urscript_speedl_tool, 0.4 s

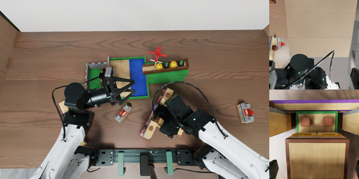R 137 723 104, -25 96 13, 48 1 88, 89. L -20 501 191, 96 -1 28, -1 -100 1, 89. Camera 806, -2 94 34, 100 2 0

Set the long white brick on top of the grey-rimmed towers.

speedl(in_tool([-0.001, 0.000, -0.110, 0.00, -0.01, 0.00]), a=5) # right
rq_move(3) # right
speedl(in_tool([0.093, -0.015, -0.043, 0.13, 0.23, -0.19]), a=5) # left
rq_move(95) # left
